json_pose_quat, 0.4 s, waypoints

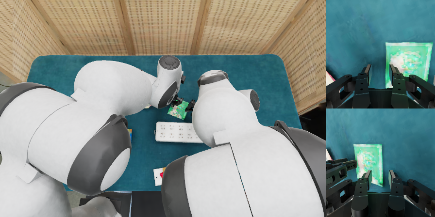R 463 -116 39, 16 52 -84, -29 -79 -54, 32. L 508 -8 26, -1 -2 -100, -33 -94 2, 32. Camera 146 -6 854, 37 3 -93, 7 -100 0
{"right": {"position": [0.463, -0.116, 0.039], "rotation": [0.279, -0.945, 0.165, -0.038], "gripper": 0.032}, "left": {"position": [0.508, -0.008, 0.026], "rotation": [0.011, 0.986, -0.169, -0.004], "gripper": 0.032}}

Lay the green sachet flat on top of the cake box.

{"right": {"position": [0.476, -0.114, 0.040], "rotation": [0.293, -0.942, 0.157, -0.051]}, "left": {"position": [0.512, -0.007, 0.037], "rotation": [0.007, 0.987, -0.161, -0.003]}}
